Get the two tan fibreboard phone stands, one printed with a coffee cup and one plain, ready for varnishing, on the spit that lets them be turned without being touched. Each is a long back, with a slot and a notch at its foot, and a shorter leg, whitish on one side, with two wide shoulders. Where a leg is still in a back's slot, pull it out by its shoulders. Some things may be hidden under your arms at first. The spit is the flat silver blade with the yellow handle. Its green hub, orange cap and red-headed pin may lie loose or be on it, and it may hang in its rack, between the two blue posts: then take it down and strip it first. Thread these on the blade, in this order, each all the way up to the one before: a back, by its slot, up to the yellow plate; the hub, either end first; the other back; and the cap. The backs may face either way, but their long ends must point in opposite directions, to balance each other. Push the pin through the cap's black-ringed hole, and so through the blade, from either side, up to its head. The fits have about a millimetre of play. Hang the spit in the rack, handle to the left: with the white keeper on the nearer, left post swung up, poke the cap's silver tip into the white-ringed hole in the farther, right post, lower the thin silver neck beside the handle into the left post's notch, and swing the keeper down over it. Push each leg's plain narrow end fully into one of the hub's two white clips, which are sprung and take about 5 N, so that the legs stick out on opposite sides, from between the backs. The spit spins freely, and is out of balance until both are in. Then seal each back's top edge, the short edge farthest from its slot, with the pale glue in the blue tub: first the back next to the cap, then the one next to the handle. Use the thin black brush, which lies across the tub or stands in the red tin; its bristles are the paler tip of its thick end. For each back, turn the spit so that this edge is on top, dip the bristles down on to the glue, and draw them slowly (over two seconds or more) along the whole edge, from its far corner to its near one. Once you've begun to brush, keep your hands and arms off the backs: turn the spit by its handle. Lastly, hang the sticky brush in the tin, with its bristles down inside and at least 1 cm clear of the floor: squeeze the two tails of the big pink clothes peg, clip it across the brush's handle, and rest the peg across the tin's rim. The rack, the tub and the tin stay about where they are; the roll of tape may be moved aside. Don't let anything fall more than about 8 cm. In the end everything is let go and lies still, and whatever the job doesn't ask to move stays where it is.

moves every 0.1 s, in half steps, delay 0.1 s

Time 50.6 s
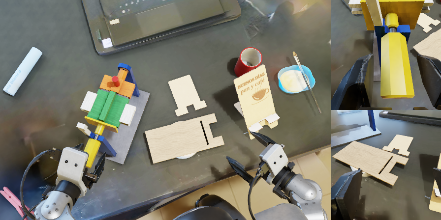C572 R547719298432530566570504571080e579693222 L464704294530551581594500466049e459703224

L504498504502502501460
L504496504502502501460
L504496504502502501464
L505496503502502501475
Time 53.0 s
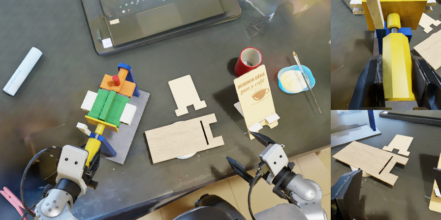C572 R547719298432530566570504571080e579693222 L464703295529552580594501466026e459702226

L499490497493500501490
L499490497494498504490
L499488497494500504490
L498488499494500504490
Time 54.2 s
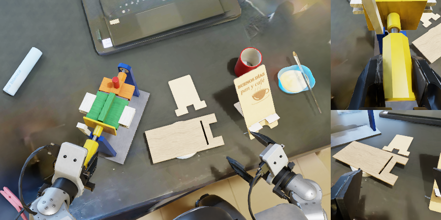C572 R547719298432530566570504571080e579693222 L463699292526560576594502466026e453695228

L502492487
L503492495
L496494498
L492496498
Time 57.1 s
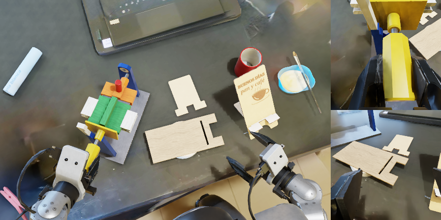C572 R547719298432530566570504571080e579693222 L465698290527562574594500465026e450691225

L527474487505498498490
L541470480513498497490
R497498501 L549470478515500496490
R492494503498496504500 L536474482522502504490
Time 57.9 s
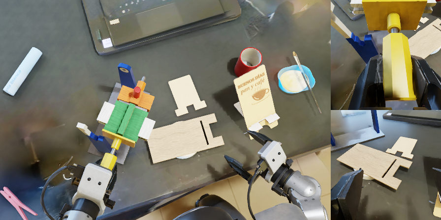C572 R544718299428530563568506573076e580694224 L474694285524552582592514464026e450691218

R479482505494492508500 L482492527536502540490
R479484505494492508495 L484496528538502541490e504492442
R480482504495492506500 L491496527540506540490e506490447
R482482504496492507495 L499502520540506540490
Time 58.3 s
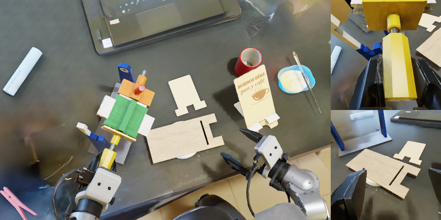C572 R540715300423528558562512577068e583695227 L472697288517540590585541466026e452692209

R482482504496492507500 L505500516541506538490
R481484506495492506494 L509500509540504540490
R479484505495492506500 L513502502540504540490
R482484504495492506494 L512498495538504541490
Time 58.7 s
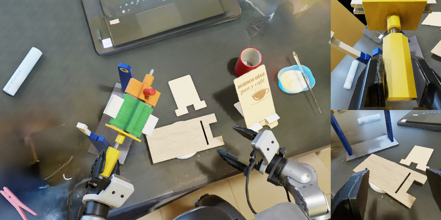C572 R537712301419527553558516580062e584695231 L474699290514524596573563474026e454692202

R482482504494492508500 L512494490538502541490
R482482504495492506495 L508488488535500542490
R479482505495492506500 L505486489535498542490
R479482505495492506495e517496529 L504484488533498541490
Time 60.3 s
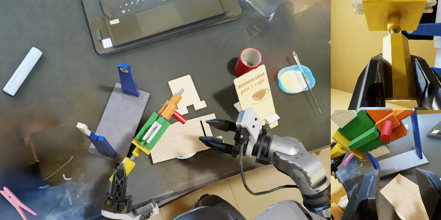C572 R524701303407519532537532587040e588697249 L480700285514470594496595531026e462700199

R490486506497496505500 L503496495524496523490
R488484505496496507494 L503498495524496523490
R488486505497496505494 L503498495525496526490
R491492504 L501496494519498521490
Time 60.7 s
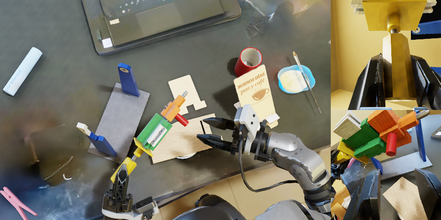C572 R522698303406518530534534588036e589696251 L481701286517462591484590541026e463702201

R496494504 L501496494515498514490
R498496504497498501500 L501494494512498508490
R498496504 L500492496511498505490
R500496504 L498490495507498504490
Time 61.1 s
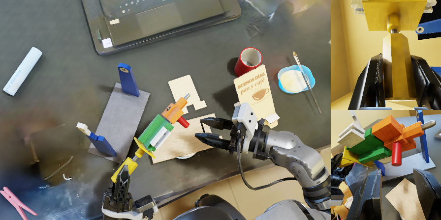C572 R521698303406517528532536587035e589696253 L481702285520458589476586546026e463703202

R500496504 L498488495508500502490
R500496504 L498488495506500501490
R500496504 L498488495506500501490
R502496505 L498490495
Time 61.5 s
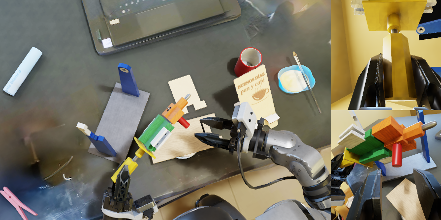C572 R521698303405517527532537587035e589696253 L482702285521458588476585546026e463703202

R502498505 L498490495506498501490
R502498505 L498490495506498501490
R502496505 L498490495506498501490
R500496504 L498490495506498501490
R500496504 L498490495
R500496504 L498492495
R500496504 L500494496
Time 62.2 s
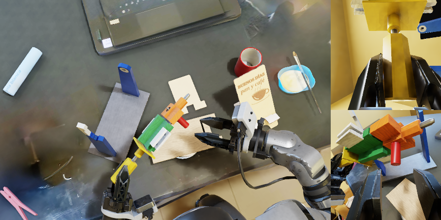C572 R521698303405517527532537587035e589696254 L481701285520456588475584548026e463703202

R500496504 L501496498
R501498503 L501496498
R503498504
hold
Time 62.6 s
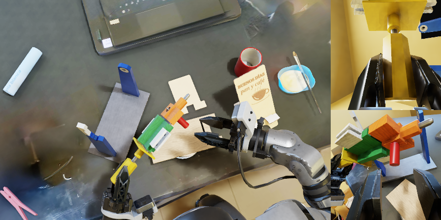C572 R520697303405517527532536588035e589696254 L481701285520456588475584548026e463703202

hold
hold
hold
hold
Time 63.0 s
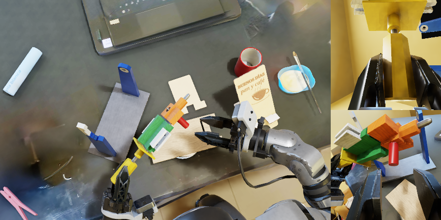C572 R521697304405517528532536587035e589696254 L481701285520456587476584548026e463703202

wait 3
R496500500
R490502502500502500500
R470502505498506499500
R454504506496508498500
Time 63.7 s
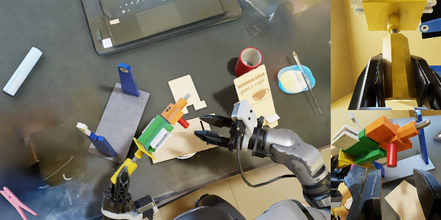C572 R519697305406517530534536587035e588697255 L481701285520455587476584548026e463703202

R453506504
R461510503
R475510501
R486508502
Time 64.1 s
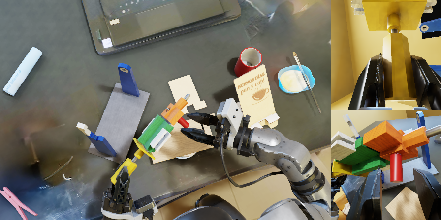C572 R513697306407517531536536586035e585700259 L481701285520455587476584548026e463703202

R496508500
R497504501
R497504501500500500465
R498504499500500500465
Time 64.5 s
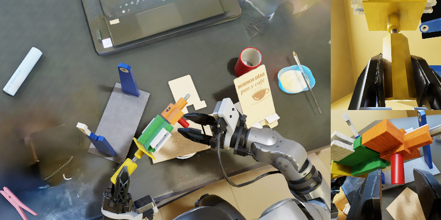C572 R512698306407518531536537586028e584700260 L481701285520455587476584548026e463703202

R498502499500500500479
R498500499500500500487
R498500499500500500487
R498500499500500500487
R499502497
R501502498
R505506494
R509508491
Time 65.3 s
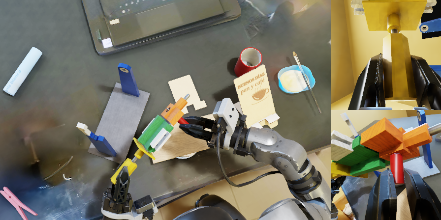C572 R512698306407518531536537586014e584700259 L481701285520456587476584548026e463703202

R515512487
R519514485
R522516482
R521514486
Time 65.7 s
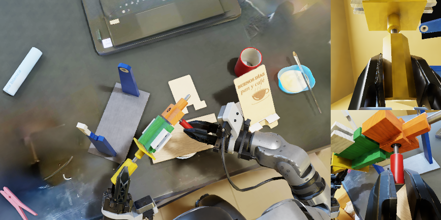C572 R515701303407518531536539585013e586699255 L481701285520456587475584548026e463703202

R517512488e516486477
R513508491e513486482
R512506490
R511506492
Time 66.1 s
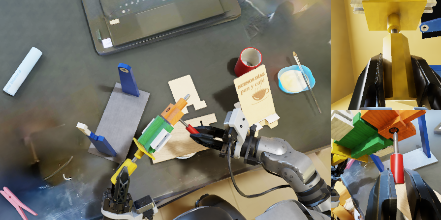C572 R518703302407519531536538585014e588697251 L481701285520455587475584548026e463703202

R511506492
R510506494
R507506495
R505504498
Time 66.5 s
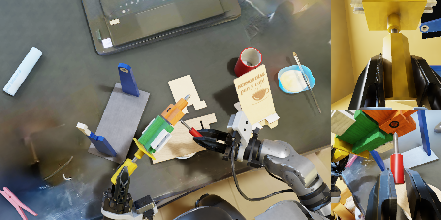C572 R519704300407519531536538585014e589697249 L481701285520455587475584549026e463703202

R503502499
hold
hold
R509504500501500498490
R514508503500502496490
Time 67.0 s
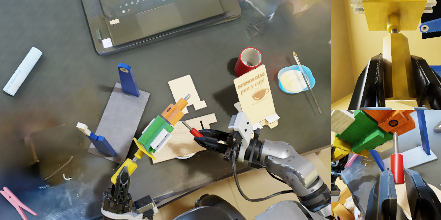C572 R520704300407518531536538586014e589696248 L481701285520455587475584549026e463703202

R538520513500506487490
R560530519500508482490
R557528520502508483490
R561526521502510483490
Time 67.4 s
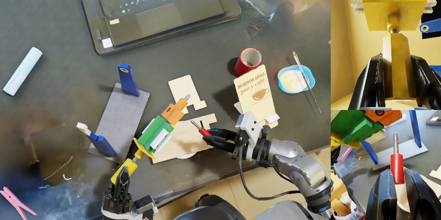C572 R528709302410527534542536584014e591693246 L481701285520455587475584549026e463703202

R566524520501510480490
R579530521498512477490
R556520517501508485490
R558520518502508483490
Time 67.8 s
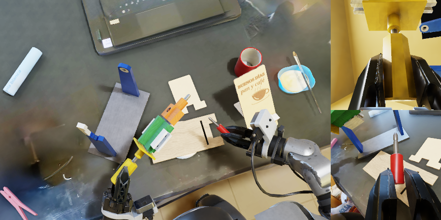C572 R537713305414535538549532581014e594690245 L481701285520455587475584548026e463703202

R566524520501510480490
R583530521499512475490
R563522518500510482490
R563520518500508482490
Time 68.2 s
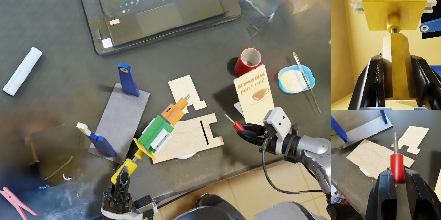C572 R549718308421545542557527578014e595687244 L481701285520455587475584548026e463703202

R571524520499510479490
R584530524497512474490
R564520519498510481490
R565516517498508481490
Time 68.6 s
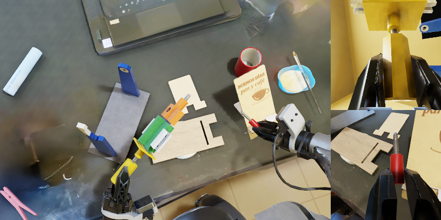C572 R559721311428553544563522575014e596685245 L481701285520455587475584548026e463703202

R574516517499510479490
R590520521499512475490
R568514516500508482490
R568516516499508479490
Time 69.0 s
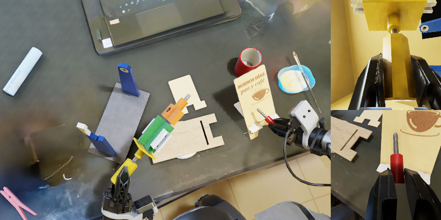C572 R571725313437562547569516571014e598683247 L481701285520455587475584548026e463703202

R573518519496510476490
R585522522496512471490
R577536525496512471490
R566544524496510473490
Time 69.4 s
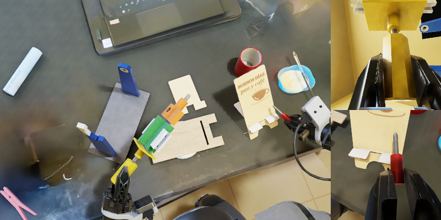C572 R581728316447569549573509567014e598682250 L481701285520455587475584548026e463703202

R554544518495508475490
R539542511496506480490
R526538506498504486490
R517534506498502490490
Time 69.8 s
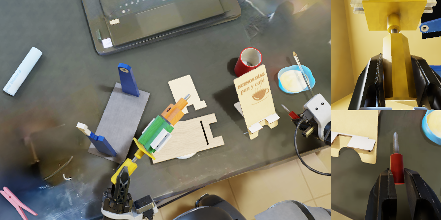C572 R588736320457576549576502564014e597684254 L481701285520455587475584548026e463703202

R517526502497502492490
R513522500498502495490
R512518499
R509518500
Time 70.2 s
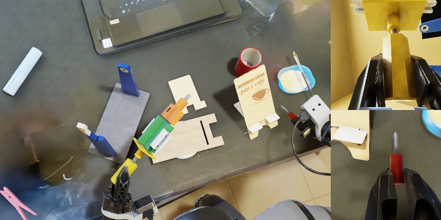C572 R589740320459577548577501564014e596686256 L481701285520455587475584548026e463703202

R509516500
R509514500
R509510500
R509508500
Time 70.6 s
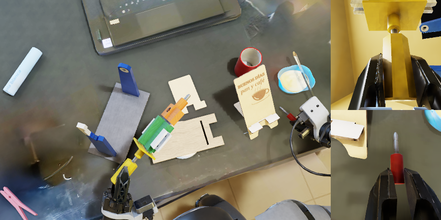C572 R589743320459578548577501564014e595687257 L481701285520455587475584548026e463703202

R509506500
R507504499
R506500501502500496521
R506500501502500496521
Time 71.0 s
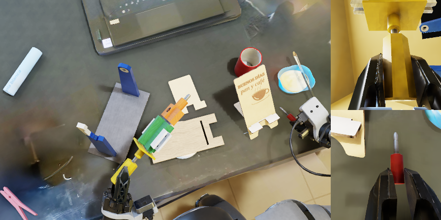C572 R589743320459578548577501564016e595688257 L481701285520455587475584548026e463703202

R506498501501500498516
R507500499
R507500499
R506500501
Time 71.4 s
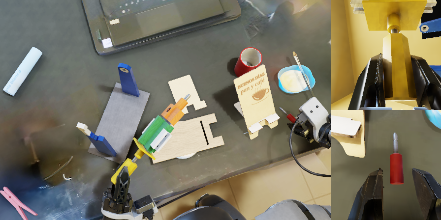C572 R589743320459577549577500564033e595688257 L481701285520455587475584548026e463703202

R506498501
R507500499
R507500499
R507500499
R507500499
R507500499
R506498501
R504498500
R504498502
R504498502
R504498502
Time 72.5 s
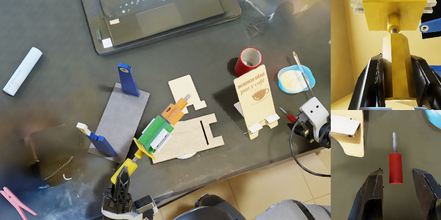C572 R590744320460578549577500564033e595688257 L481701285520455587475584548026e463703202

hold
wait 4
R504492496
R507486490
R512472481501498498500
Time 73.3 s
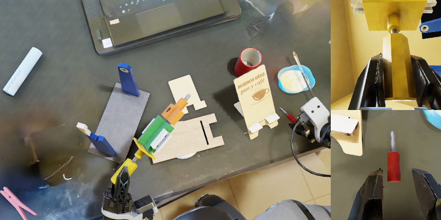C572 R591743319461578549577499564033e595687256 L481701285520455587475584548026e463703202

R512462477 L499500502
R501456480510492498500 L503502504495504497490
R487456487518488500500 L505502507490506497490
R470460496529480496500 L509504509487510496490
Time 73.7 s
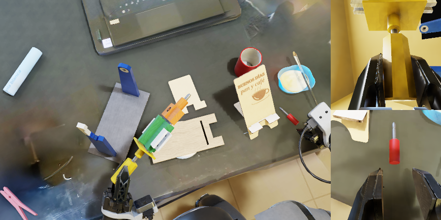C572 R593738315461578548575497566033e597683251 L482701285521457588476585548026e463703202

R462464501536476496500 L511506510485512495490
R457464501538472490500 L513508511483514494490
R456466498538472490500 L515510510481514493490
R454464497538472490500 L515508510481514493490
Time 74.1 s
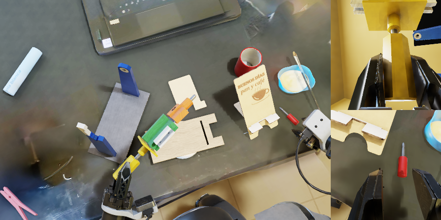C572 R586732314456569557563478574033e597683244 L483702287526465590482590541026e460701203

R453466496540472491500 L515508510481514493490
R452466494541472489500 L515508510481514493490
R450468493538470490500 L515508510481514493490
R451468491538470490505 L515508510479514492490
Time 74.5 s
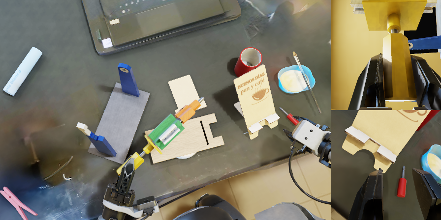C572 R578726313450558564548457576033e596684240 L486703289532473591489594532026e458699205

R449470490538470490505 L515506510480514490490
R450470488538472490500 L516506508482514491490
R450470488536472491500 L514508507481514493490
R450468488538472492500 L513508509481514493490
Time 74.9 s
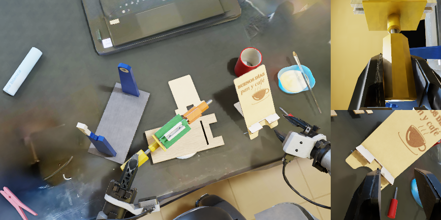C572 R571721312442547567532438571037e595686238 L488704291538481590495597523026e456698207

R450466488538472492500 L513508509479514492490
R451466487538472490500 L513506509481514493490
R451466487538472490500 L512510508481512493490
R453466487538472492500 L512508508481512493490
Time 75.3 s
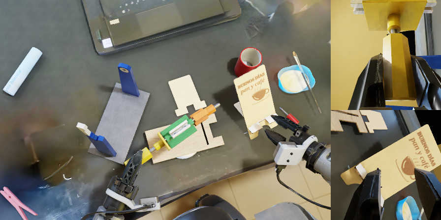C572 R563716311434536566516421560037e593688238 L491704293545489588500599513026e454696209

R453468487538470492500 L512510508479512492490
R453468486538470492500 L512508508479514492490
R453470486537472494500 L510508507479514492490
R458472486534474495500 L507510508481512493490
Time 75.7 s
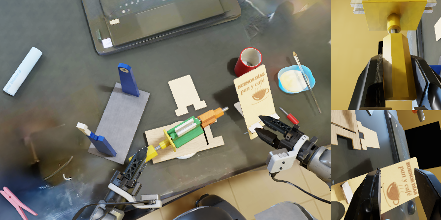C572 R556711309425527561503410544037e592691240 L494705294551495586504600503026e453696212

R462474487530476495500 L505508507483510494490
R469478487524480496500 L504506506487508496490
R474482489520484496505 L504504504489506495490
R478484491516488499505 L503502504491506496490
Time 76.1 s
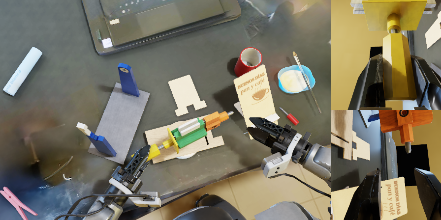C572 R550708308419521554494404528038e591693242 L495706295556502583506600494026e452695214

R481484493516488499500 L502502505492504494490
R481484493515490501500 L502500505494504495490
R486488493511492501500 L500500504494502495490
R486488493509492500500 L500500504495502497490
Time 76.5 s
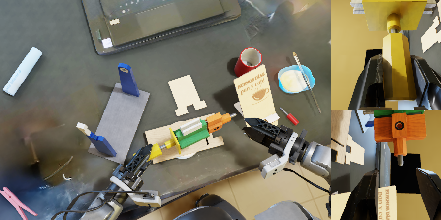C572 R548706307416519551490402519041e590694243 L496707295559504581508599489026e452694216

R486488493511490501500 L500498504495504497490
R487488496508492502500 L498498504
R491492496504496504500 L496498503
R496496498 L496498503
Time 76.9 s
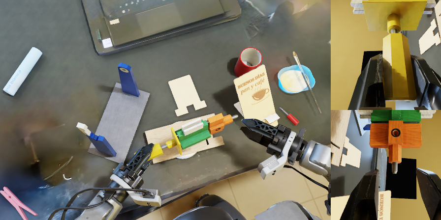C572 R546705307414518548487402513041e590695244 L497707295561506579508599486026e451694217

R496496498 L496496504
R496496498 L496496504
R496494498 L496496504
R496494498 L496496504
